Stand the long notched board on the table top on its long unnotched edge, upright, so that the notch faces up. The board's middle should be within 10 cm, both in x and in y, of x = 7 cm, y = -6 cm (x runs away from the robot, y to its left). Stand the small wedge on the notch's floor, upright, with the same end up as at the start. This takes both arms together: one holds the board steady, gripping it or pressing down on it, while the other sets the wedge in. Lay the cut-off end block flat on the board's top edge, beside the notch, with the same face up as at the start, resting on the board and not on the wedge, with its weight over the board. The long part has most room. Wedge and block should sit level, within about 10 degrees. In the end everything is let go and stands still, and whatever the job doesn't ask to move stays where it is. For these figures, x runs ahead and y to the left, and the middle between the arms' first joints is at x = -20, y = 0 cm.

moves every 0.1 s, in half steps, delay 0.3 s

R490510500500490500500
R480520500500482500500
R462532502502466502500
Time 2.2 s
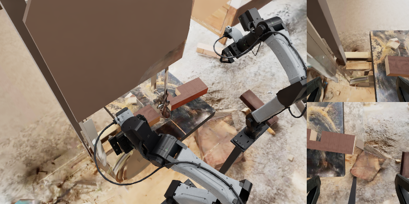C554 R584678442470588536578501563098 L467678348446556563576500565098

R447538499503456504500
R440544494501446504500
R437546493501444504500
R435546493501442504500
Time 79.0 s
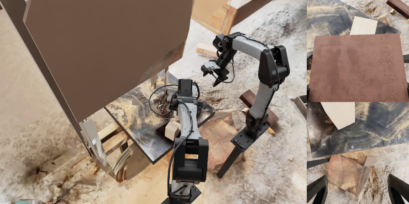C554 R572723444462590479448498586079 L536717401519583552594500466091

L520458537518498498490
L517458533520498498490
L514466528518498498490
L512478518512498498490
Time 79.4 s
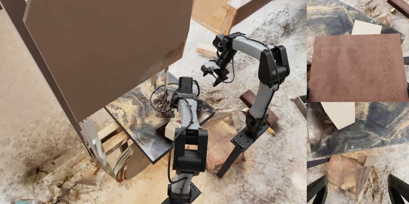C554 R572723444462590479448498586079 L538721406519584551594499466091

L513482512510498498490
L512486510510498498490
L512486510510500498490
L512486510510500498490
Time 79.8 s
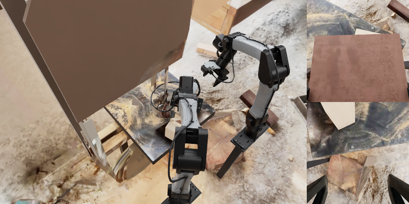C554 R572723444462590479448498586079 L538721409519582554594500467091

L512488508508500498490
L511488506506500499490
L511486504
L511486504
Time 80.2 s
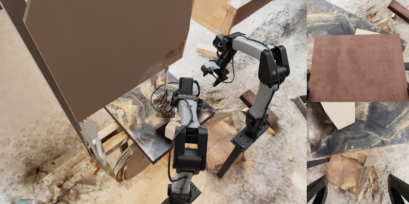C554 R572723444462590479448498586079 L538722410520581556594500467091

L511486504
L511486504
L511486504
L511486504
L509486504
L503486505
L501486506
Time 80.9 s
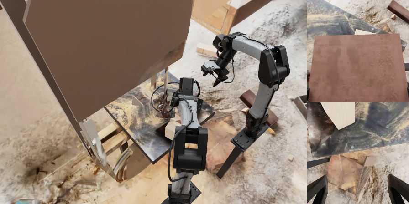C554 R572723444462590479448498586079 L539722410520581556594500467091

L499486506
L499486506
L499486504
L499486504
L501486506
L499486504
L499486504
L501486506
L499486506
L499486506
L499486504
L499486504
L499486506
L499486504
L499486504
L499486506506498501514
L499486506506498501508
L502472500502500500507
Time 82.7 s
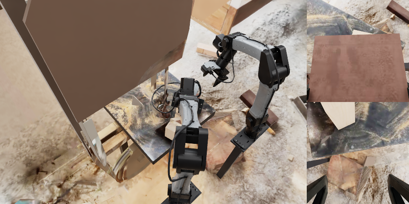C554 R572723444462590479448498586079 L540722410520581556594500466091

L502460489
L495438478
L493412477508500498500
L488400470512500499500
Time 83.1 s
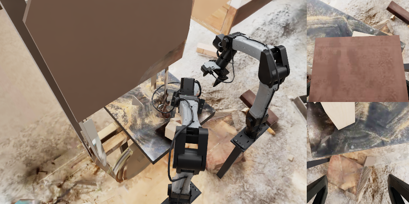C554 R572723444462590479448498586079 L540722410520580556594500466097

L483398469514500499500
L486408470512502498500
L484418475510502498500
L485438489510502498500
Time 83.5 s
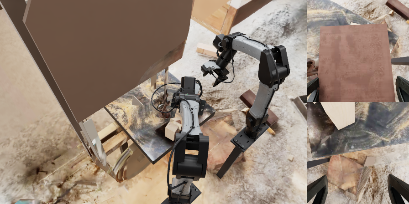C554 R572723444462590479448498586079 L539716403520583552594499466097

L487454497510500500500
L490466502508500500500
L490468502508500500500
L490468502508500500500
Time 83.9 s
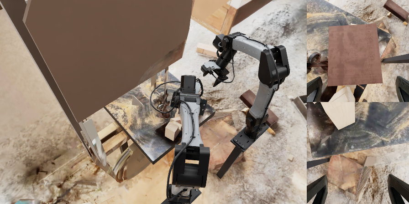C554 R572723444462590479448498586079 L538708398521582554594499466097

L490468502506500501500
L490468502506500501500
L490468502508500500500
L490468502508500500500
L490470502508500500500
L490470502508500500500
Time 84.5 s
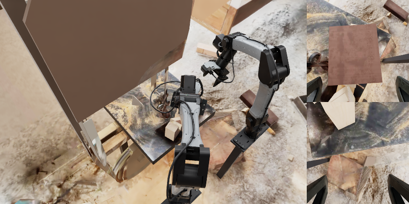C554 R572723444462590479448498586079 L538708398521582554594499466097

L490470502508500500500
L490470502508500500500
L490470502508500500500
L493472504506500501500
L496480503
L498490500
hold
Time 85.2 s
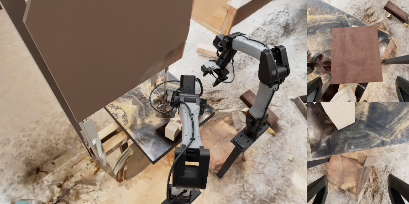C554 R572723444462590479448498586079 L537706398520581555594500466097

hold
hold
hold
hold
hold
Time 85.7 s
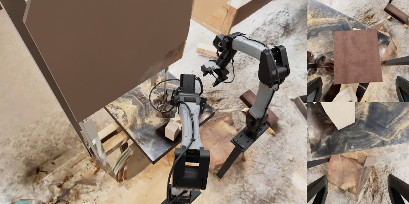C554 R572723444462590479448498586079 L537704399520580556594500466097

hold
hold
hold
hold
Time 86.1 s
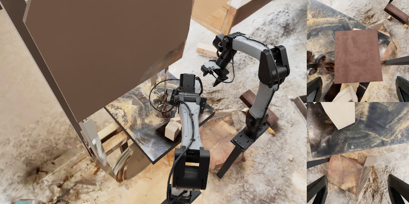C554 R572723444462590479448498586079 L537704399520580556594500466097

hold
hold
hold
hold
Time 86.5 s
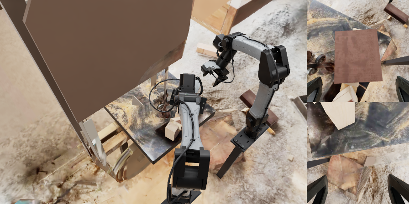C554 R572723444462590479448498586079 L537704399520580556594500466097

hold
hold
hold
hold
